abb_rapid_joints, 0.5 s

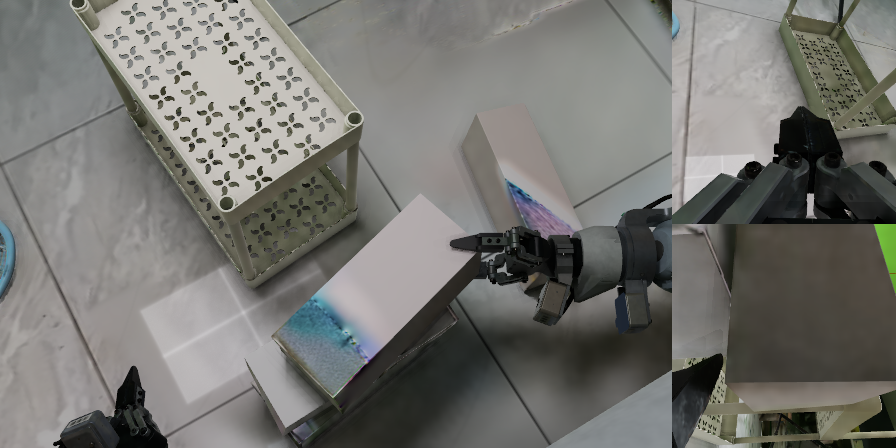R joints -70 37 -12 68 -80 27 67, 317 -210 217, 50 86 0, -1 0 100, 101. L joints 100 -66 -28 -111 -37 13 8, 378 177 219, 81 -36 -46, -19 -91 38, 0. Camera 118 57 1185, 29 -17 -94, -50 -87 0
T_ROB_R: MoveAbsJ [-70.4,36.8,-12.0,67.8,-80.3,26.7,66.9], vmax, fine, tool0;
T_ROB_R: g_MoveTo 101.4;
T_ROB_L: MoveAbsJ [99.8,-66.4,-28.5,-111.3,-37.0,12.8,7.9], vmax, fine, tool0;
T_ROB_L: g_MoveTo 0.0;

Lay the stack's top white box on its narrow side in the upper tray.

T_ROB_R: MoveAbsJ [-70.2,36.7,-12.3,67.7,-80.1,26.6,66.9], vmax, fine, tool0;
T_ROB_R: g_MoveTo 61.4;
T_ROB_L: MoveAbsJ [99.7,-66.2,-28.6,-111.2,-37.0,12.9,7.8], vmax, fine, tool0;
